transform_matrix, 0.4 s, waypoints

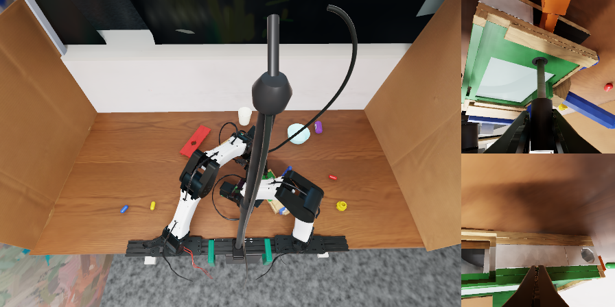R 231 -104 46, 51 -46 -73, 70 71 4, 0. L 298 -131 98, -23 -60 -77, 82 -55 18, 13. Camera -184 42 995, 55 -2 -84, -2 -100 1
right matrix: -0.501 0.700 0.509 0.231 0.528 0.713 -0.461 -0.104 -0.685 0.038 -0.727 0.046; gripper: 0.000
left matrix: 0.526 0.818 -0.232 0.298 0.588 -0.547 -0.595 -0.131 -0.614 0.176 -0.769 0.098; gripper: 0.013

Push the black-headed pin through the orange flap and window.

right matrix: -0.505 0.701 0.504 0.230 0.526 0.713 -0.464 -0.105 -0.684 0.030 -0.729 0.046
left matrix: 0.522 0.820 -0.235 0.297 0.597 -0.548 -0.585 -0.130 -0.609 0.165 -0.776 0.086; gripper: 0.000
